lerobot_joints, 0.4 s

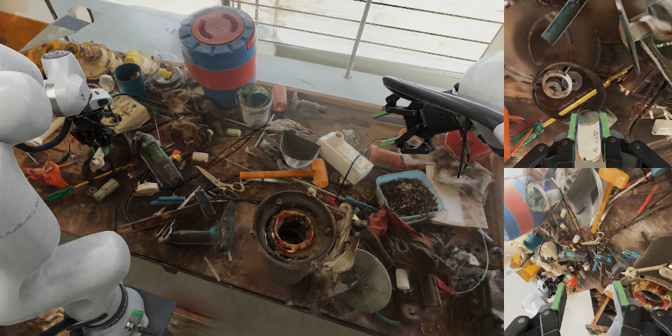R joints 23 -27 -17 -132 35 120 40, 469 -188 432, 20 63 -75, -64 -50 -58, 58. L joints 42 12 -10 -128 5 132 18, 426 623 108, -13 -5 -99, 22 -98 2, 28. Camera -84 -62 975, 55 17 -81, 29 -96 0
{"right_j1.pos": 23.4, "right_j2.pos": -26.7, "right_j3.pos": -17.4, "right_j4.pos": -131.9, "right_j5.pos": 34.8, "right_j6.pos": 120.2, "right_j7.pos": 39.6, "right_grip.pos": 64, "left_j1.pos": 42.1, "left_j2.pos": 12.1, "left_j3.pos": -9.9, "left_j4.pos": -128.1, "left_j5.pos": 5.1, "left_j6.pos": 132.2, "left_j7.pos": 17.9, "left_grip.pos": 31}

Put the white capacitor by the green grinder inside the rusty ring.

{"right_j1.pos": 23.4, "right_j2.pos": -26.7, "right_j3.pos": -17.4, "right_j4.pos": -131.9, "right_j5.pos": 34.8, "right_j6.pos": 120.2, "right_j7.pos": 39.6, "right_grip.pos": 64, "left_j1.pos": 40.9, "left_j2.pos": 17.4, "left_j3.pos": -8.8, "left_j4.pos": -124.2, "left_j5.pos": 7.6, "left_j6.pos": 131.5, "left_j7.pos": 13.7, "left_grip.pos": 0}
